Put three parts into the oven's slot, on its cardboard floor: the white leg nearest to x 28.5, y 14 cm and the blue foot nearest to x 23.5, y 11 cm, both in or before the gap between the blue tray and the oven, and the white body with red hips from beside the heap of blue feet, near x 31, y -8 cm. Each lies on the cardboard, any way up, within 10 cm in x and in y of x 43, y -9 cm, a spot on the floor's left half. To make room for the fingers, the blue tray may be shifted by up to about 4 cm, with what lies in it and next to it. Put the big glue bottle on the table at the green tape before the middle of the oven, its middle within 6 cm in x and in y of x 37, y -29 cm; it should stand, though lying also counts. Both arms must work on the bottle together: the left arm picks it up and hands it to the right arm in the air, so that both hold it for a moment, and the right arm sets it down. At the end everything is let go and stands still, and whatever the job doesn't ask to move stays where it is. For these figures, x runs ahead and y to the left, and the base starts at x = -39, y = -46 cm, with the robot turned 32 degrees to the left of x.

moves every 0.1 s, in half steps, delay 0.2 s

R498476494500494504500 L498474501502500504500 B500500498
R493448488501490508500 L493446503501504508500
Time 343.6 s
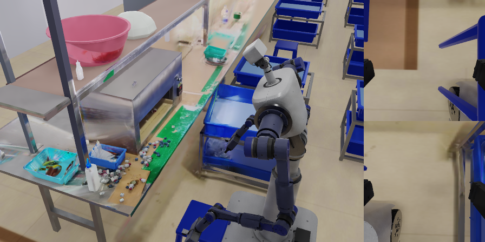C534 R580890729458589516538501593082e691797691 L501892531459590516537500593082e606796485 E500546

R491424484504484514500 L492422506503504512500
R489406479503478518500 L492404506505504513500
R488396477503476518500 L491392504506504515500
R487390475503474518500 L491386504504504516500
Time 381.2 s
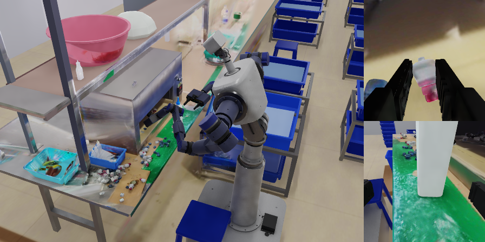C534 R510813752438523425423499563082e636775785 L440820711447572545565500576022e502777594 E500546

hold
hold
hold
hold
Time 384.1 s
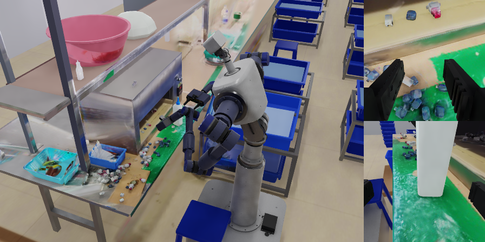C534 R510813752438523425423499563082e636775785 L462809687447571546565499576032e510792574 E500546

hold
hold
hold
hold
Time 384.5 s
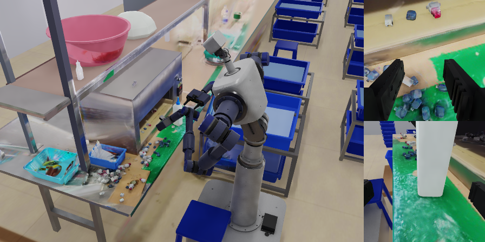C534 R510813752438523425423499563082e636775785 L462809687447571546565499576032e510792574 E500546

done
